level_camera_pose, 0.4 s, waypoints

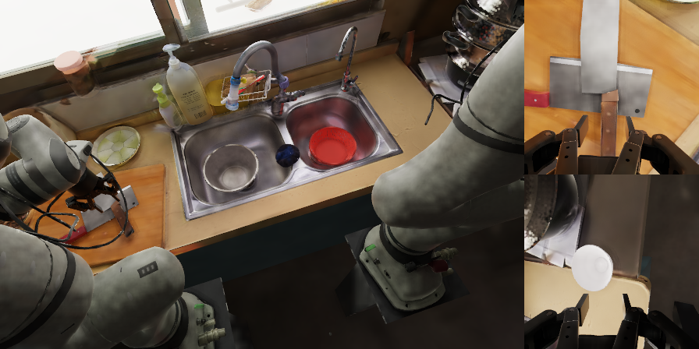R 631 686 586, -11 93 34, 32 36 -88, 47. L -541 748 362, 1 100 -3, 78 1 63, 52. Camera 831, -8 86 50, 100 9 0
R658671396489593534532536412047 L365687341501600497578501563052

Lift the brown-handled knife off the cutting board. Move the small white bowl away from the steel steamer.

R661679399489593536528538412047 L365687341501600497578501563053
